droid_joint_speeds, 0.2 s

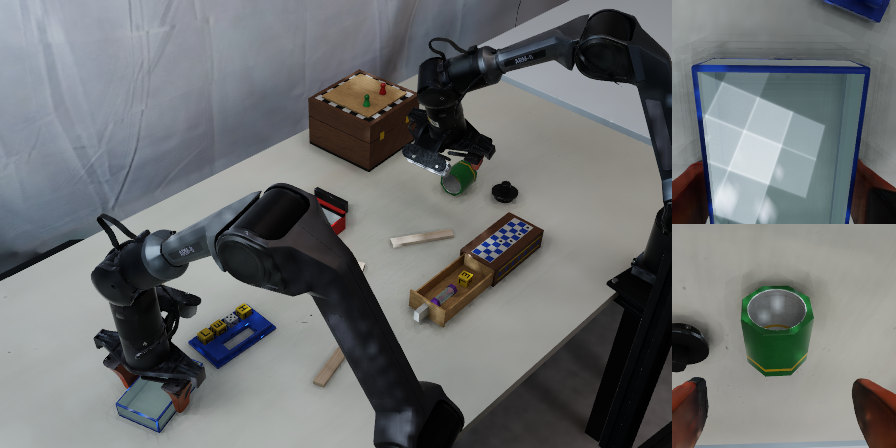R joints 24 118 -83 -31 68 -59, 386 -242 90, 12 -49 -87, 99 12 7, 76. L joints 26 123 -77 -1 52 89, 365 410 17, -1 -1 -100, -94 -34 2, 68. Camera -301 715 870, 56 -54 -63, -70 -72 0

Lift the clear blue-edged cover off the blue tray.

[0.00, 0.00, 0.00, 0.00, 0.00, 0.00, 0.24, -0.01, -0.01, 0.01, 0.00, 0.00, -0.01, 0.38]
